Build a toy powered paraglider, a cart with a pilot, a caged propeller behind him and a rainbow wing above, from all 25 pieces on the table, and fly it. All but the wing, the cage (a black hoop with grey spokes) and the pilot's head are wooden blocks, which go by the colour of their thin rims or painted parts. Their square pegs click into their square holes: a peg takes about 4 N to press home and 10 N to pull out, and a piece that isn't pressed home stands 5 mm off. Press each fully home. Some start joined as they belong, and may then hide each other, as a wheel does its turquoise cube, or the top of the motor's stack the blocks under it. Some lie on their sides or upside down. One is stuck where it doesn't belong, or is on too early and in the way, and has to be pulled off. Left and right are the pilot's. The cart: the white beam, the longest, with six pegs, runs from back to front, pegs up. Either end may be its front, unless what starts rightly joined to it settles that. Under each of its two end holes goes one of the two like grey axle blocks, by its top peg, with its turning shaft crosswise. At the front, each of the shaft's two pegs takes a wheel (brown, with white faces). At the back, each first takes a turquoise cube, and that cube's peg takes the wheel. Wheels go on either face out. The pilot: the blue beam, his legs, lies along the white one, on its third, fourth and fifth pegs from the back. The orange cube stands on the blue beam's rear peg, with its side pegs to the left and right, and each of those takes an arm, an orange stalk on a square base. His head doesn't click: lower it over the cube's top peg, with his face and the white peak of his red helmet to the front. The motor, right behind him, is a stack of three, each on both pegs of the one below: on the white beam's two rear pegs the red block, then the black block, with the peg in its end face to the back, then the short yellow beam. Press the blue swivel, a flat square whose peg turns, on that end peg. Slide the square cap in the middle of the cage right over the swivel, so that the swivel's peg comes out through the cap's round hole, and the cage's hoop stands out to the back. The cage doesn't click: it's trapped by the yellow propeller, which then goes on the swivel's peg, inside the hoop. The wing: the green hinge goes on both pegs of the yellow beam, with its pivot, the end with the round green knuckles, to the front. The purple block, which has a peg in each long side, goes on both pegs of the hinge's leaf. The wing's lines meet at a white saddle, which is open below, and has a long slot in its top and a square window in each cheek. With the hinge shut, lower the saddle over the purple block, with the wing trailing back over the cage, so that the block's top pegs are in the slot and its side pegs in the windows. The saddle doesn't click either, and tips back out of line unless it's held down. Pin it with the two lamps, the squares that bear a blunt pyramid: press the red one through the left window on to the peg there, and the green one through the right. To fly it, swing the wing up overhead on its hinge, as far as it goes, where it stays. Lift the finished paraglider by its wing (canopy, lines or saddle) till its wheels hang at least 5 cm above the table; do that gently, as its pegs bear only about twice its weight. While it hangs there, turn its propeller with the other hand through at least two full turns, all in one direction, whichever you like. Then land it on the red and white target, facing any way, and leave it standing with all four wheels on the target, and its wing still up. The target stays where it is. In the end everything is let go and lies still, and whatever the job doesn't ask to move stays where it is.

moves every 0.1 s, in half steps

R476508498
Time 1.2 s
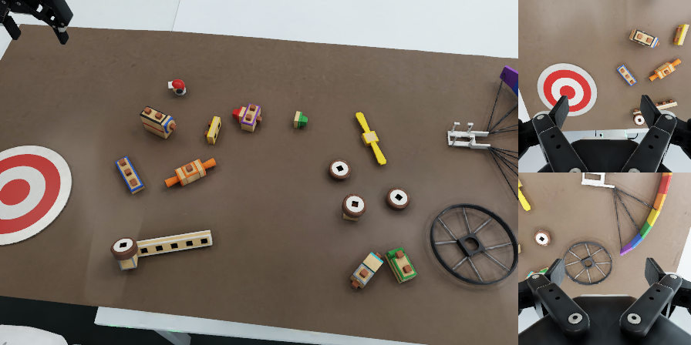C560 R633632370501600490600498494087e612580261 L405634392500600498599499485088e402579275

R451514497498500498500
R425524493493500495500
R409528491489502491500
R404530486487502487500
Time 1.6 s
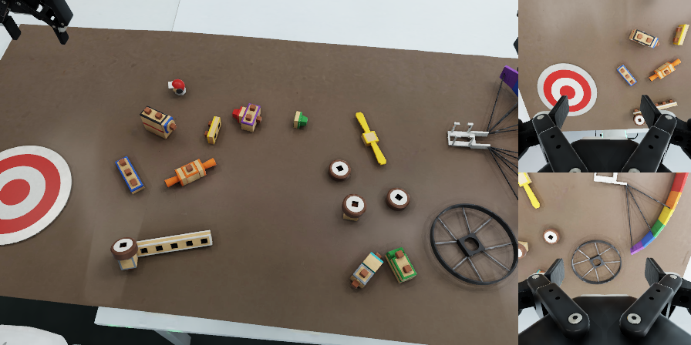C560 R622635370502599488600497494087e610580261 L405634392500600498599499485088e402579275

R412532481484502483500
R418532480484500480500
R419530478484500480500
R446522483488500483500
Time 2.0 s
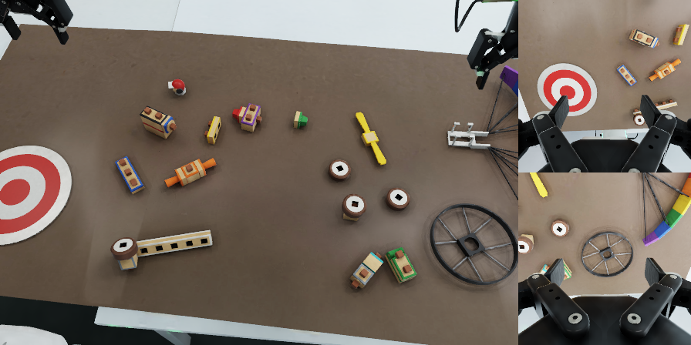C560 R607640368509598480599490496087e607580263 L405634392500600498599499485088e402579275

R446520483494498484495
R444520484503494486495
R432522479507492485495
R446518481507494487500
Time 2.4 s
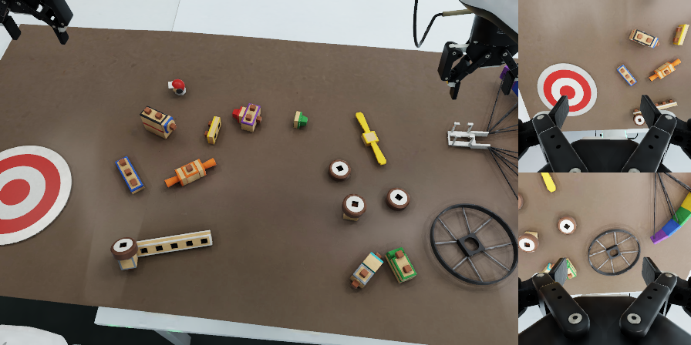C560 R597643367515597479599485499082e605581264 L405634392500600498599499485088e402579275

R443518478513494491500
R441518474519494494500
R435520468524494496500
R452514467520494496500
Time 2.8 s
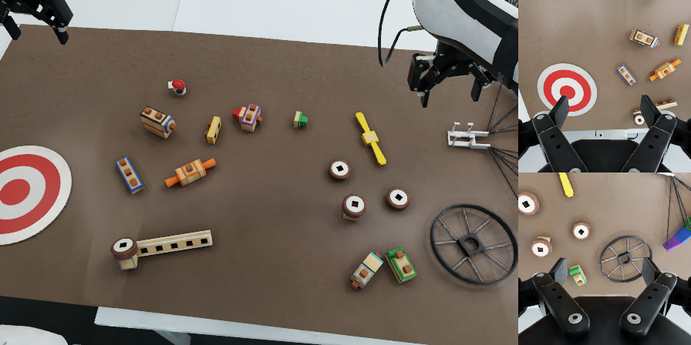C560 R586647366516598485599484501082e604580261 L405634392500600498599499485088e402579275

R450514461520494498495
R446518461522496498495
R434522462526496499495
R450518465522496500500
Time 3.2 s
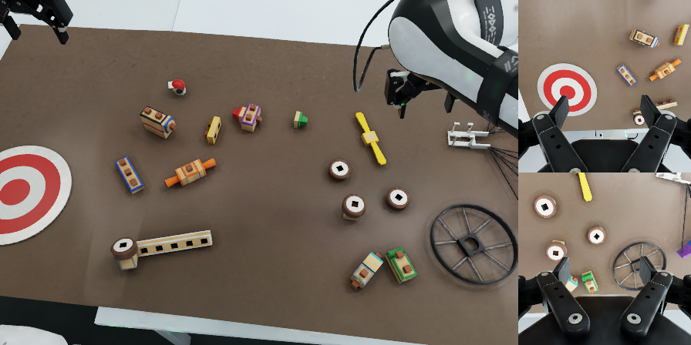C560 R575651363516599494599485503077e603578254 L405634392500600498599499485088e402579275

R448518463522496500500
R446518463522496500500
R434522462526496501500
R450516465520498500500
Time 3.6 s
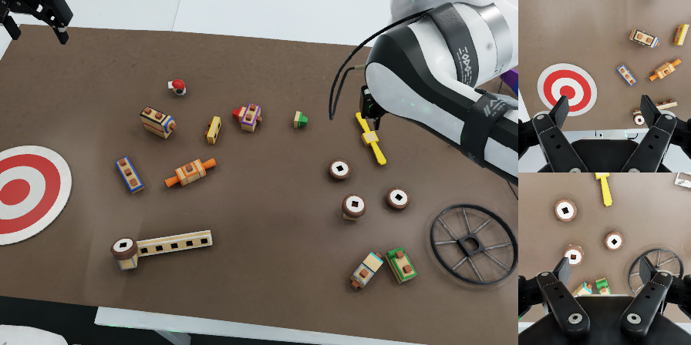C560 R566654361514599502599486504077e603578249 L405634392500600498599499485088e402579275

R450516463522498500494
R448516463524498502494
R438518464526496501495
R456512466522498500500
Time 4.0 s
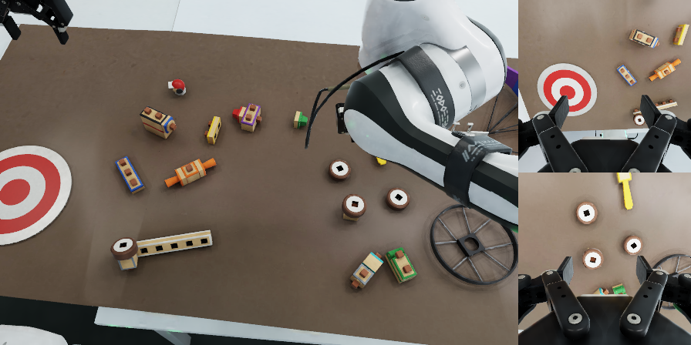C560 R553658357511599512599488505071e603577245 L405634392500600498599499485088e402579275

R456514464524498500500
R452514467526498501500
R440518464528496501500
R458512466522498500500
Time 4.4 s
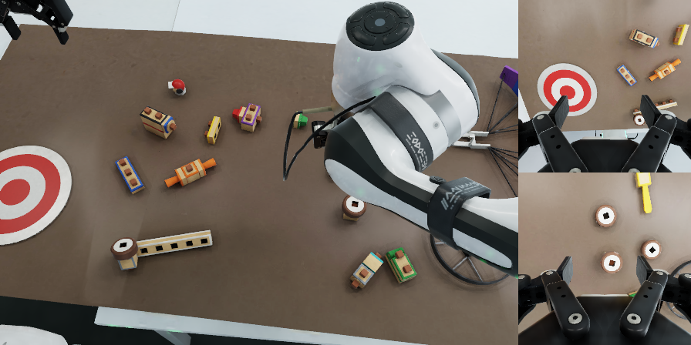C560 R543662353509597521599489506072e603577241 L405634392500600498599499485088e402579275

R456512464522498502500
R452512467524498502500
R440514466528498503500
R457510468524498502500
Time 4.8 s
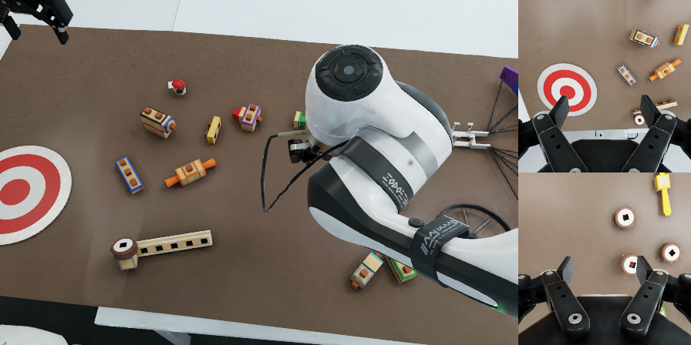C560 R533666349507595529599490507072e602577239 L405634392500600498599499485088e402579275

R454512466524498502500
R452510467524498504500
R442514464528498503500
R459508470522498502500
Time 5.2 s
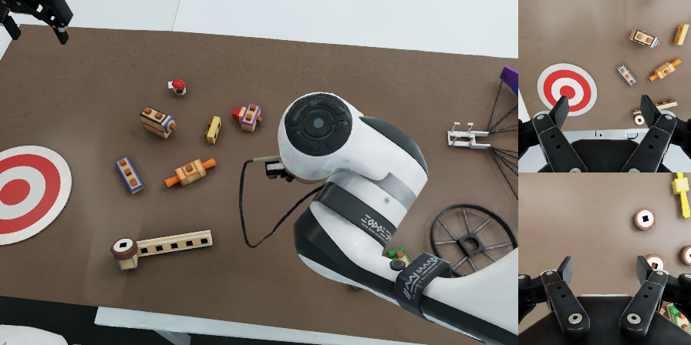C560 R523669344505592538599491508072e601578238 L405634392500600498599499485088e402579275

R455510468522498504500
R449512471524498504500
R436516468527498505500
R451516473520498504500
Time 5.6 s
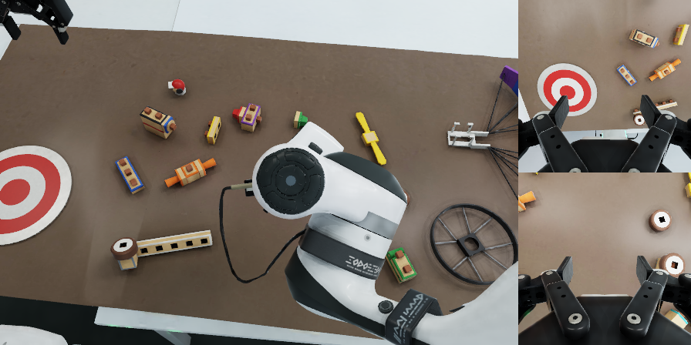C560 R514672339503588547599492509072e599578237 L405634392500600498599499485088e402579275

R447520473520498504500
R441522478521498506500
R427528477523496508500
R442524484517498506500
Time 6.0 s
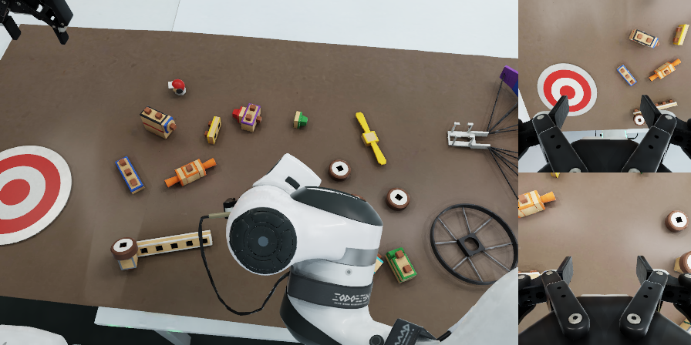C560 R505675334500583556599493510072e597578237 L405634392500600498599499485088e402579275

R440526482517498506500
R434524483519498506500
R419524478523496508500
R434518485517498506500
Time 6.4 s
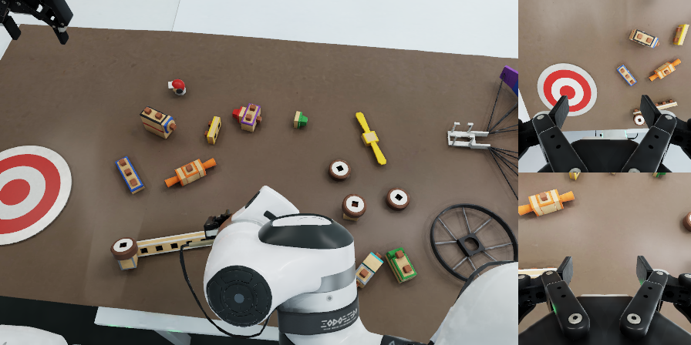C560 R496679329497577563599494511072e594578241 L405634392500600498599499485088e402579275

R432520485515498507500
R430518485519500506500
R420520480521500508500
R434518483515500507500
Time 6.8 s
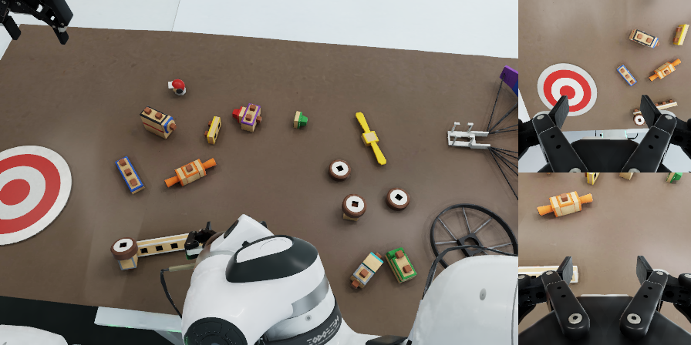C560 R487682325495571570599495512072e590580249 L405634392500600498599499485088e402579275

R427520477515500507500
R423520476517498506500
R414524468521498508500
R429520473515498507500
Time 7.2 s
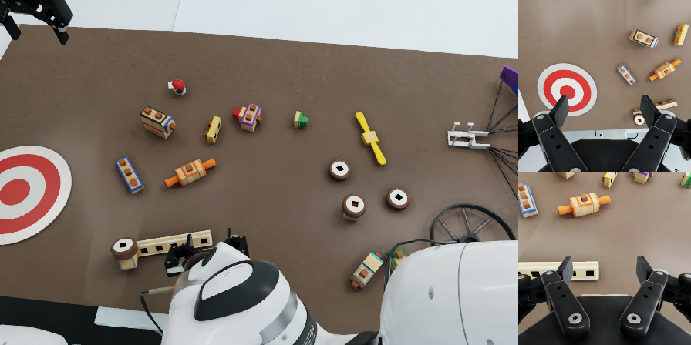C560 R479685321492565575599496513072e585582257 L405634392500600498599499485088e402579275

R427524471515500507500
R423522474517500506500
R412524469521498508500
R429522475517500506500
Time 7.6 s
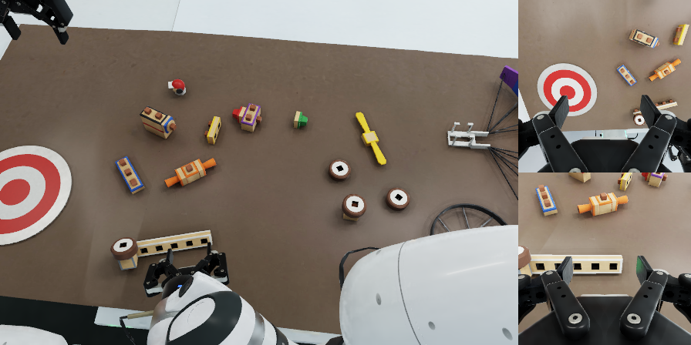C560 R468689314490558581599497515072e576588265 L405634392500600498599499485088e402579275

R427526473517500508500
R423526474519500508500
R415526470523498510500
R431522475517500506500
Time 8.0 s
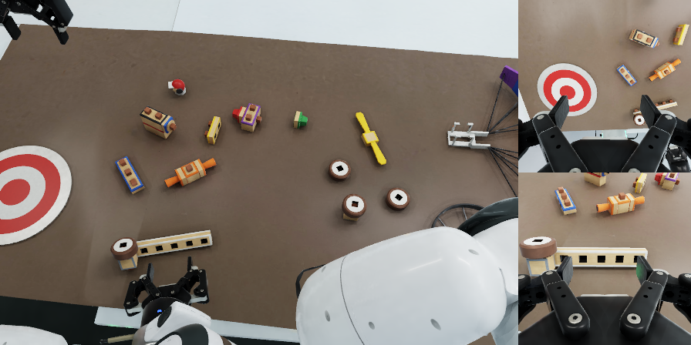C560 R459693309487550585599498516072e566595269 L405634392500600498599499485088e402579275

R429526473517500506500
R423526474519500508500
R417526472521500510500
R431522477517500508500
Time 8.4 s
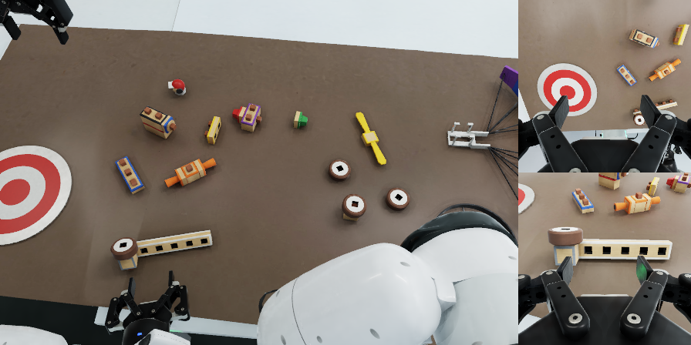C560 R449697304485543589599499517072e557603269 L405634392500600498599499485088e402579275

R436524480515500507500
R441520490511500505500
R445516495511500505500
R449514497509502505500
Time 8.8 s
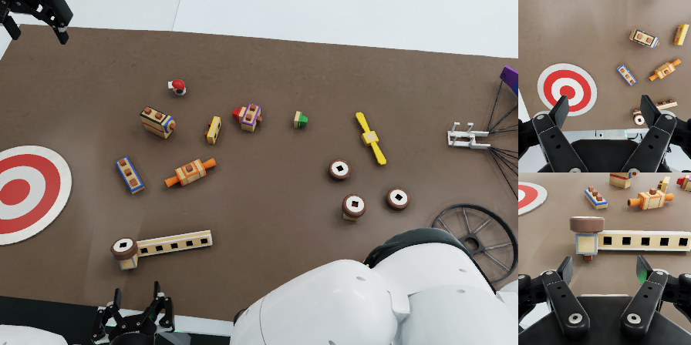C560 R442702301485539591598499517072e549610268 L405634392500600498599499485088e402579275

R456510498509502505500
R466506499507502505500
R473502507506500503500
R479500514506500503500
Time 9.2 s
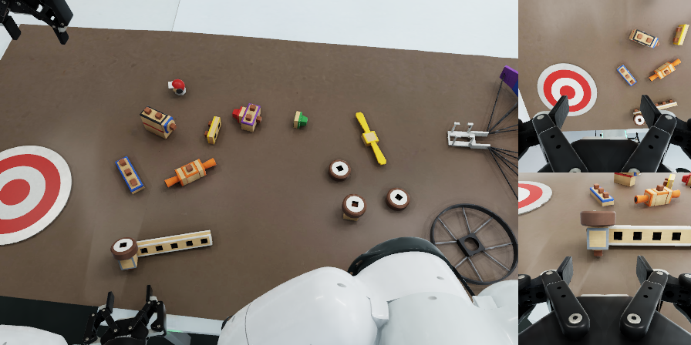C560 R439704300485538591599500517072e546614267 L405634392500600498599499485088e402579275

R482498520506500503500
R482500522506500503500
R482500520
R483500516
